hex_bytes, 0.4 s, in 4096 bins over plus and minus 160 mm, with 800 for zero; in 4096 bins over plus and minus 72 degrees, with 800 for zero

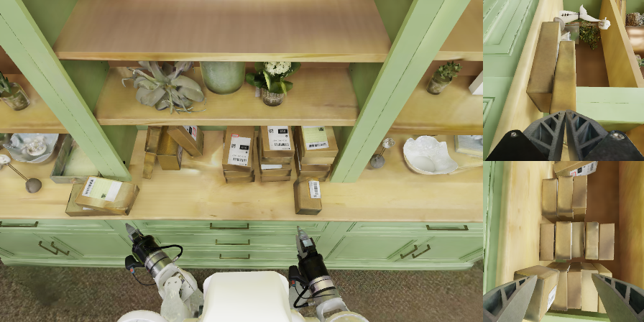R 186 968 340, -26 15 95, -4 -99 14, 57. L -401 1009 385, -69 7 72, -4 -100 5, 0. Camera 1085, -1 84 54, 100 1 0

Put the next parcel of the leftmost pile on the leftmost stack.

8008008008008008005787C87EA8A58007E2800869
